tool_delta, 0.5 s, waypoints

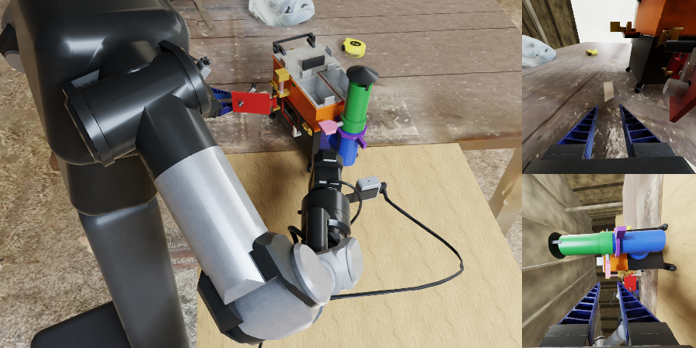R 128 718 772, 13 -4 99, -4 100 5, 33. L -66 867 1101, 89 24 39, 41 -1 -91, 42. Camera 895, 0 73 69, 100 0 0

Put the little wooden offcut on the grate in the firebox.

R502499500500500500499 L498500552500500500499
